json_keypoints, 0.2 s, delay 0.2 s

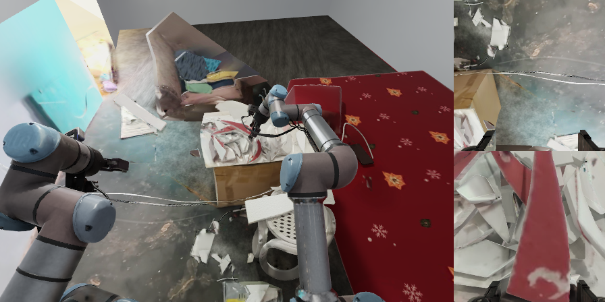R 862 -93 82, 12 36 -92, 98 -17 6, 82. L 372 407 409, 47 1 -88, 0 100 2, 88. Camera -69 41 974, 66 0 -75, -2 -100 -2
{"right": {"points": [848.3, -136.1, 193.0, 812.2, -84.2, 79.0, 912.6, -101.1, 85.2]}, "left": {"points": [316.2, 405.6, 515.0, 372.6, 461.1, 410.0, 372.2, 353.5, 408.0]}}

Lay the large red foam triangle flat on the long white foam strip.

{"right": {"points": [848.3, -135.7, 192.2, 831.8, -87.1, 79.5, 892.7, -97.3, 83.1]}}
